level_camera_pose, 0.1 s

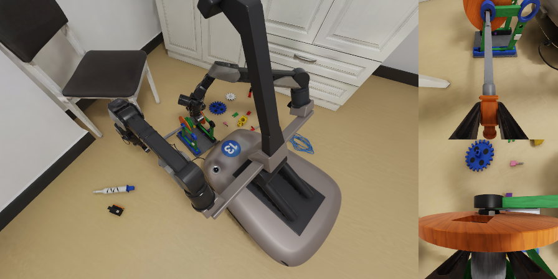R -93 874 703, -16 97 18, 64 24 -73, 46. L -323 875 504, 26 94 22, 66 0 -75, 22. Camera 1061, 0 85 53, 100 0 0
R477718426484597518564524427046 L419719376526594522566500425022

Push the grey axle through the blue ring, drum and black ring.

R477719426484597518564524427000 L421719377526594522566500425000
